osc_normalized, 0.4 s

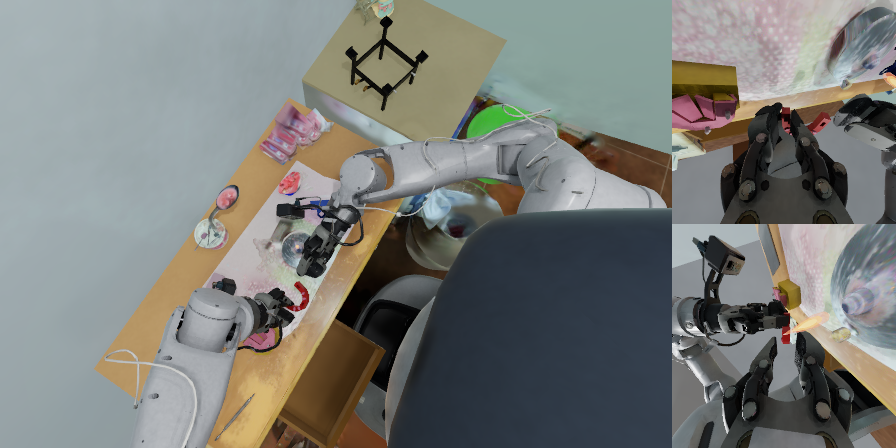R 328 -53 188, 17 92 -36, -28 -30 -91, 25. L 330 30 166, -30 -29 -91, 5 -96 29, 11. Camera 228 -7 972, 10 -22 -97, -90 -43 0

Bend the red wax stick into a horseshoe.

[-0.017, 0.184, 0.121, -0.216, -0.112, -0.160, 0.57, 0.084, 0.257, 0.076, 0.185, -0.193, -0.091, 1.00]
